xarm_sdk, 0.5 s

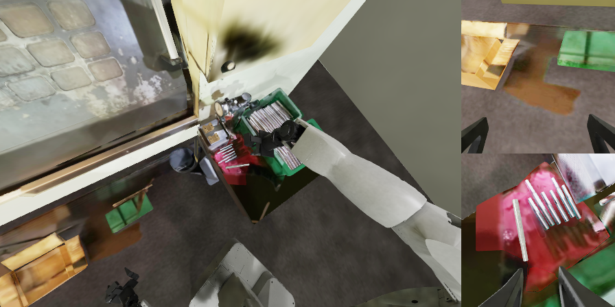R 564 -531 160, 25 23 -94, 69 -72 1, 32. L 606 300 -295, 80 11 -59, 2 -99 -16, 89. Base. Head -50 31. Camera 574 -214 788, 7 -35 -93, -72 -66 20
right.set_servo_cartesian([564.5, -530.9, 160.5, 179.6, -19.8, 43.8])
right.set_gripper_position(305)
left.set_servo_cartesian([605.8, 299.7, -294.7, -164.8, -52.7, -10.7])
left.set_gripper_position(841)
base.move(0.0, 0.0, 0.0)
head.move(-50.2, 31.4)

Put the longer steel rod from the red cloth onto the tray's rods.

right.set_servo_cartesian([557.9, -480.6, 141.8, 179.6, -18.3, 53.9])
right.set_gripper_position(308)
base.move(-0.1, 0.0, 0.0)
